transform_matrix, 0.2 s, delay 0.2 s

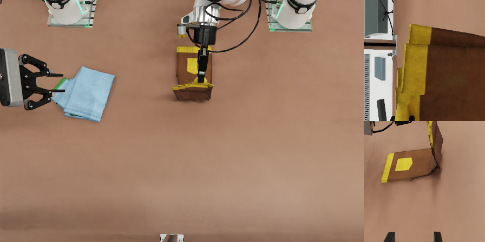R 552 -313 389, -36 58 -73, 93 11 -36, 39. L 445 86 225, 85 -6 -53, -53 1 -85, 12. Camera 873 28 1040, -32 -1 -95, -2 100 0
right matrix: 0.132 0.925 -0.356 0.552 0.806 0.109 0.582 -0.313 0.577 -0.364 -0.731 0.389; gripper: 0.039
left matrix: -0.058 -0.529 0.847 0.445 -0.998 0.013 -0.060 0.086 0.021 -0.849 -0.528 0.225; gripper: 0.012

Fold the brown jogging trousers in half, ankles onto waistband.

right matrix: 0.131 0.925 -0.356 0.552 0.805 0.110 0.583 -0.313 0.579 -0.363 -0.730 0.389; gripper: 0.038
left matrix: 0.010 -0.417 0.909 0.376 -0.999 -0.033 -0.004 0.109 0.032 -0.908 -0.417 0.261; gripper: 0.000
